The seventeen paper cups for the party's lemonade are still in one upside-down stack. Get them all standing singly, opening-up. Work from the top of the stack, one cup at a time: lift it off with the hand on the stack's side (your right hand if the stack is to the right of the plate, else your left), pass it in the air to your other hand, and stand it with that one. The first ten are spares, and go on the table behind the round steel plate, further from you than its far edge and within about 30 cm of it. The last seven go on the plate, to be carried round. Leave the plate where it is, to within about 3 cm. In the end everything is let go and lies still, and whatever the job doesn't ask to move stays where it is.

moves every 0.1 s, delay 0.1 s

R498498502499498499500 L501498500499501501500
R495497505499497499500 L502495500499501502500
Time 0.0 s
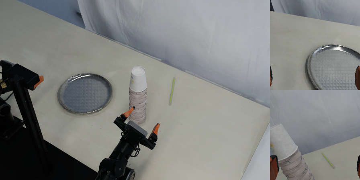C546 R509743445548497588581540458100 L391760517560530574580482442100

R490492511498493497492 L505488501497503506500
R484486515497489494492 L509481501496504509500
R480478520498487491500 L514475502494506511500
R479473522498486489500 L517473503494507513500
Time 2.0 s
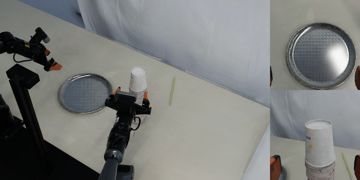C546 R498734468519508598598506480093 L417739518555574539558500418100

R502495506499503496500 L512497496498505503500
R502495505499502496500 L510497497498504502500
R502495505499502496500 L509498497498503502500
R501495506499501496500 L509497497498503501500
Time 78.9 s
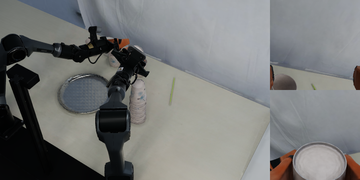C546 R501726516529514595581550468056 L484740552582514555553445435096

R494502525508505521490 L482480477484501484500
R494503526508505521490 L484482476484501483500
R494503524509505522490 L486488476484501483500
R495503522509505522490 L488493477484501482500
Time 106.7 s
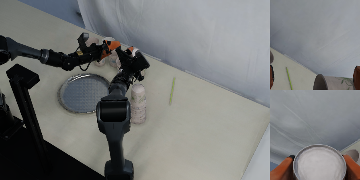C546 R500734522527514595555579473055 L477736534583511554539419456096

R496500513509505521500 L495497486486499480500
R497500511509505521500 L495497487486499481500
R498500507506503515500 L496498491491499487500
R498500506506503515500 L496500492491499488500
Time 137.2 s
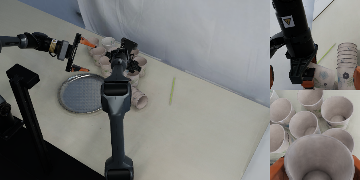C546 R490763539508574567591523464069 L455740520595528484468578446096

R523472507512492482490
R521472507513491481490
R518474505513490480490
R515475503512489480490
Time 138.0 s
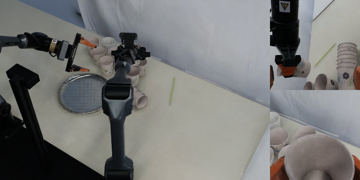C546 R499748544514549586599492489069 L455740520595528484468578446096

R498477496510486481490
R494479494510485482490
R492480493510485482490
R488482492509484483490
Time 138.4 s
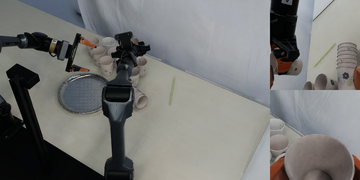C546 R497741544507537593596473503069 L455740520595528484468578446096

R486484490509484484490
R484486487508483484490
R482488486508483485490
R480491483507482484490
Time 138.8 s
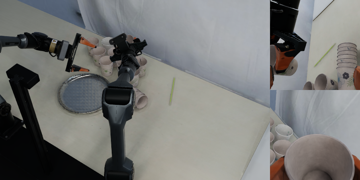C546 R491736541494527596588456518069 L455740520595528484468578446096

R478493481507482485490
R477496479506482485490
R476498477506481486490
R475500474505481487490
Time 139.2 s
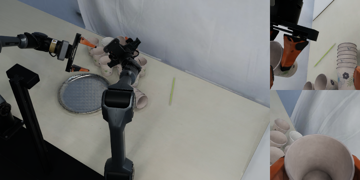C546 R483735536477522595574441532069 L455740520595528484468578446096

R474502472505480487490
R474505469504480488490
R476506470504481489490
R483505477502487492490
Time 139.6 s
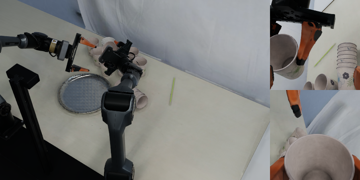C546 R474735528457522588556430544069 L455740520595528484468578446096

R487504480502490494490
R490504481501492495490
R492504482501492496490
R493504484501493496490
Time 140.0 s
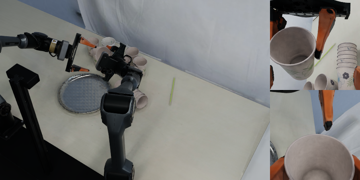C546 R468737521447523581544426550069 L455740520595528484468578446096

R497503489501496497490
R498502491501497498490
R499502491501497499490
R499502491500497499490
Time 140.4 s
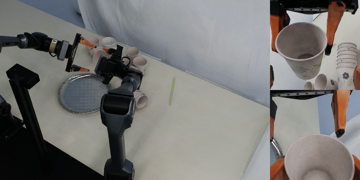C546 R466738518442524578538424552069 L455740520595528484468578446096

R498502490500497498490
R498502490500497498490
R499502492
R501501495
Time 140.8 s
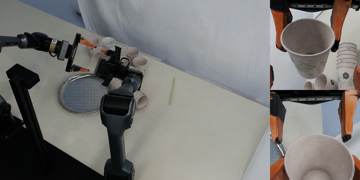C546 R464738516439525575534423554069 L455740520595528484468578446096

R503501497
R503500497
R503500497
R503500498
R503500499
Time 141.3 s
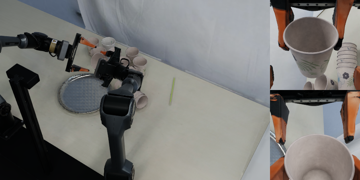C546 R464738515438525575534423554069 L455740520595528484468578446096

R502500500
hold
hold
R499500498500499500490
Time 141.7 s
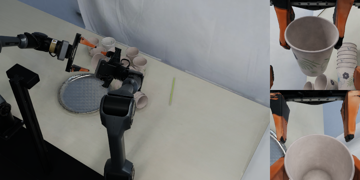C546 R464739514439526575534423554069 L455740520595528484468578446096

R498501496500498499490
R498501496
R498501497
R498501498
R499501499
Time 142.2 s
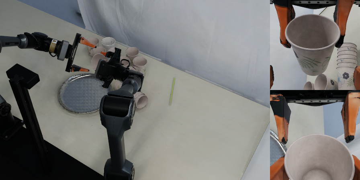C546 R464738514438526574533423554069 L455740520595528484468578446096

R499501499
hold
hold
hold
hold
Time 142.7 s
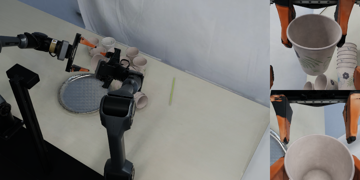C546 R464739513438526574532423555069 L455740520595528485468578446096

L507502500
L513505499
L525510499
L536512498
L530507499
L528505498
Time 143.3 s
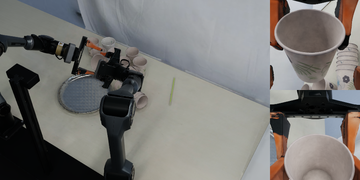C546 R464739513438526574532423555069 L462744520594529485467577445096

L528503497
L524502496501501499476
L519501497501501499476
L511499498501501499465
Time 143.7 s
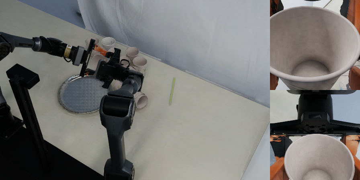C546 R464739513438526574532423555069 L469747520594529485467577445079

L507497499501501499476
L505497498500501499489
L504498497500501499493
L504498497500501499493
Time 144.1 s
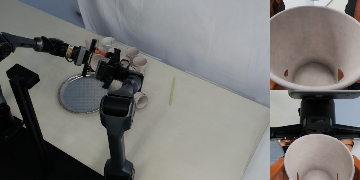C546 R464739513438526574532423555069 L471746520595529485468577445057

L504498497500501499493
R500499500501500501520 L503498497
R499499500500500501520 L502499497
R502498497500500501513 L496497499
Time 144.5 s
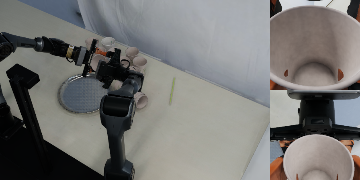C546 R464739513438526574532422554080 L471747519595529485468577445057

R505498493 L490495504
R512496490500501500500 L479494513498497499490
R518496488500503499500 L469493521496495499490
R515500490500503499500 L473495518497495500504
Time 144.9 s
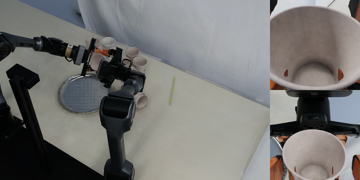C546 R467737512438524575533422553087 L469745521595527486470577444057

R515501499500505499505 L475499522495494500500
R516502506500507498505 L476501528493491499490
R519501511501510498500 L474503534492490498490
R524501517501513497500 L475507537491488498504
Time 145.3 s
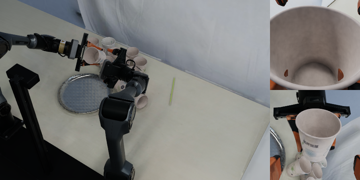C546 R471736512442524578535421551091 L461744530596526493476575438057

R527501522502515496500 L477510538490488498500
R527501524501516496500 L478514538489488498490
R527503524500516496500 L478517537489487498490
R526505523499515497500 L478519536489487498504
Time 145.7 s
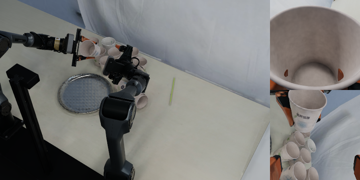C546 R479735518456524586539418543092 L455747543597524504486569429057

R525506521499515497500 L478520535490487498500
R525508519498515497500 L479521535490488498490
R525508518498515496500 L479522534491488497490
R525508517497514496500 L479522533491488497504
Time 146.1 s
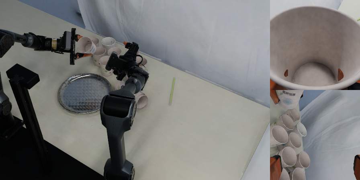C546 R487736524471526592542417537092 L449754555596523516499560420057

R527511515496515497500 L479521534491486497500
R528513514495516497500 L479521535490485497490
R523512511495514497500 L483516527492488498490
R523514510494514497500 L483516526491486498504
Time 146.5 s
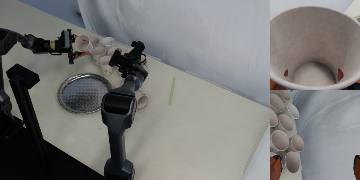C546 R495738529487529595545417532092 L443761566593523528513551415057

R525517509492515497500 L483516528490484497500
R527521507490517497500 L482517529488481497490
R528524504488518497500 L482519527486480497490
R525526501487517498500 L484518522486480497504
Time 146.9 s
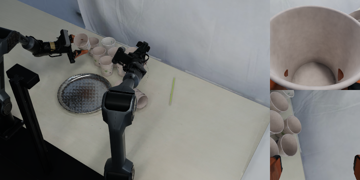C546 R502743532503537593548418531092 L440766575588524541529542414057

R523528498486516499500 L485518518485480497500
R519529495485515499500 L488517514485480497490
R516530492484514500500 L490516511485481497490
R512531489482513500500 L491515509486481497504
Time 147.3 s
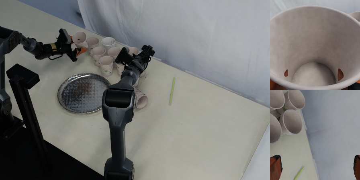C546 R509751531520549585553422533092 L436771582578528556550528418057

R508533486481512501500 L491514507486481497500
R504534483480510502500 L492513505486481497490
R501534481480509502500 L492512504486481497490
R496533479479508503500 L493510503486481498504
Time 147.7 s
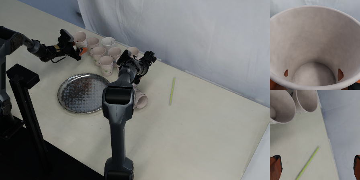C546 R512761527529565570559430540092 L434775585565535567567513427057

R493533477479507503500 L493507502487481498500
R489532474478505504500 L495503502490485498490
R487530474478504504500 L497498502494488498490
R490521480483503503500 L498495502497493499504
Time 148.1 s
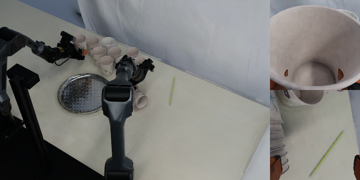C546 R509770520530580552566443549092 L433780585552545573581501441057

R490517482486502503500 L498493502500497500500
R490514483487501502500 L498492502502499500490
R490514484488500502500 L499491502
R492512487490500502500 L499491502503501500504
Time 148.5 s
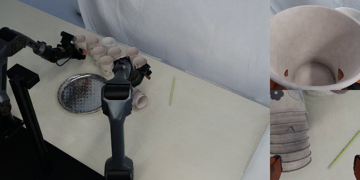C546 R505775515528588539569454555092 L432780585548547574584499446057

R493510488491500502500 L500491502
R494508490492499501500 L500492501502501500490
R494507490493499501500 L500495501
R494507490493499501500 L500497501501500500504
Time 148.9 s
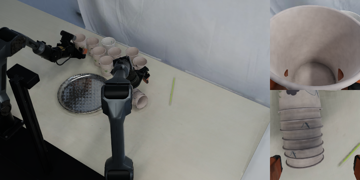C546 R503777512525591532571460558092 L433779585549546574584499445057

R495506491494500501500
R495506492494500500500 L500500500500500500490
R495506492494499500500
R496505493495499500500 L500500500500500500504
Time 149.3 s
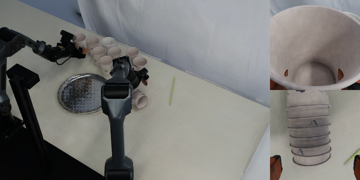C546 R502778510524593528571464560092 L433778585549546574584500445057

R498504495496499500500
R499503496497499500500 L500500500500500500490
R500503497
R501503496 L500500500500500500504
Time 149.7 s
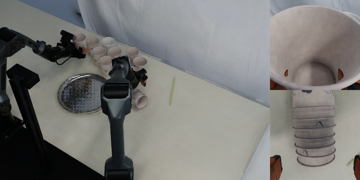C546 R501779510523594527571465561092 L433778585549546574584500445057

R501503496
R501502497 L500500500500500500490
R501502498
L500500500500500500504
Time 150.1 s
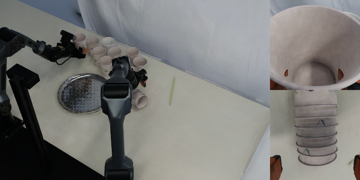C546 R501779509523594525571466562092 L433778585549546574584500445057

hold
L500500500500500500490
hold
L500507501500500500504
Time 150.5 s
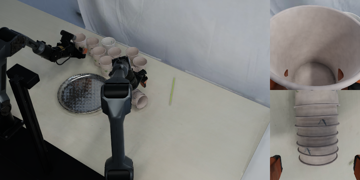C546 R501780509523594525571466562092 L433778585549546574584500445057

L501514502
L502528503500500500490
L502541504
L502538503499500500504
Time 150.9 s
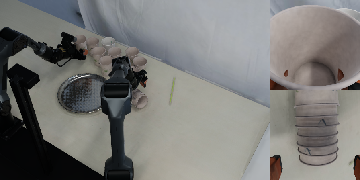C546 R501780509523594525571466562092 L433783586549545574583500445057

R500500500501500498500 L502537502
R499500499502499497500 L502536503499500499490
R499503499502499495500 L501531502
R497505499503499493500 L500524501500500500504
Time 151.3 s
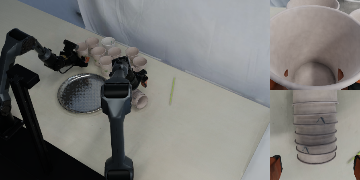C546 R501780508525594524570465562092 L434795586549546574583500445057

R498507500502499490500 L499514500
R499509501502500489500 L499508500500499500490
R502512503500501488500 L499505500500499500518
R503516504499501488500 L499505500499500500518
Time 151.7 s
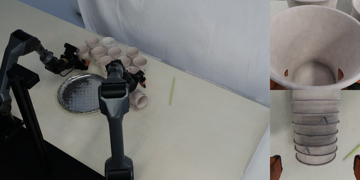C546 R501782508536590526564456563092 L434799586549546574583500444059

R505518504497502490500 L495502495499499500512
R506516504496504491500 L492499489
R506514505495505493500 L485493479499499500509
R507513505495506493500 L480486471499499500508
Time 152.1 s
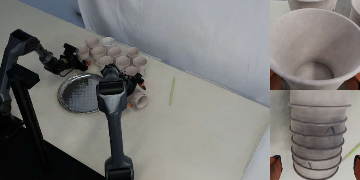C546 R503788510546586522560452564092 L433798585549546574583500444076

R506513505495506493500 L483479476499499500518
R507513504495506493500 L488475484499499500515
R506511503495506494500 L493468492499499500507
R505508502495505494500 L495469494
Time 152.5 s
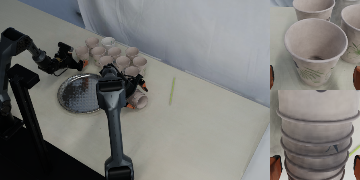C546 R505793512553584514560451564092 L429789579550544575583500445096

R503506502496505495500 L495473495
R502504501497504496500 L495479495497499501500
R501502500498503497500 L496483497
R500501500499502498500 L497485498
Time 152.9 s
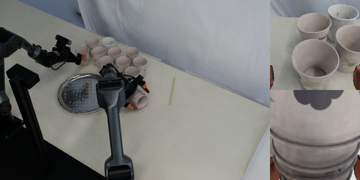C546 R507795513558581507560452563092 L428779578550545574583500445096

R500500500 L498487499
R500500500 L499489499
R500500500500501498500 L499492499
L498495499
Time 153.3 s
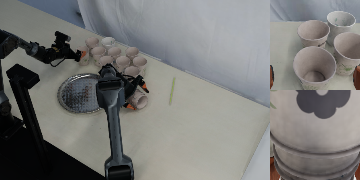C546 R506796513558581506560452564092 L428774578549545574583499445096

L498496499
L498494500
R500500499 L499493500
L499494500
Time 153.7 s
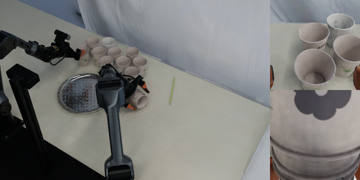C546 R507796513559580506560451563092 L428772578549546574583499445096

L499497499
L498500499
hold
hold
